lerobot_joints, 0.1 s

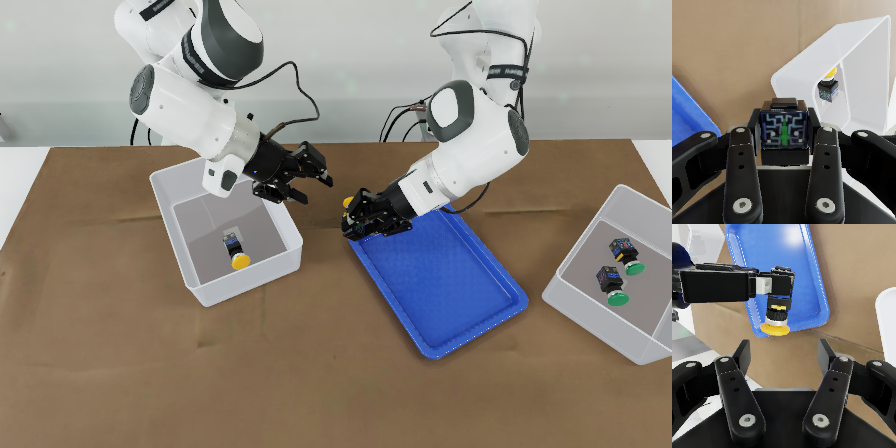R joints -31 4 55 -115 47 124 -6, 509 -32 225, -6 68 -73, 6 -72 -69, 63. L joints -19 11 -9 -112 -51 130 9, 555 39 161, 0 -67 -74, -2 -74 67, 39. Camera 1035 -26 874, -57 3 -82, 3 100 2
{"right_j1.pos": -31.0, "right_j2.pos": 4.1, "right_j3.pos": 54.8, "right_j4.pos": -114.9, "right_j5.pos": 46.8, "right_j6.pos": 124.4, "right_j7.pos": -5.7, "right_grip.pos": 72, "left_j1.pos": -18.9, "left_j2.pos": 10.5, "left_j3.pos": -8.8, "left_j4.pos": -112.4, "left_j5.pos": -51.4, "left_j6.pos": 130.0, "left_j7.pos": 9.1, "left_grip.pos": 45}

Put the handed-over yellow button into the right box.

{"right_j1.pos": -30.5, "right_j2.pos": 4.2, "right_j3.pos": 55.2, "right_j4.pos": -115.2, "right_j5.pos": 48.5, "right_j6.pos": 125.6, "right_j7.pos": -6.2, "right_grip.pos": 72, "left_j1.pos": -19.1, "left_j2.pos": 7.4, "left_j3.pos": -9.7, "left_j4.pos": -116.8, "left_j5.pos": -56.6, "left_j6.pos": 133.9, "left_j7.pos": 8.5, "left_grip.pos": 0}
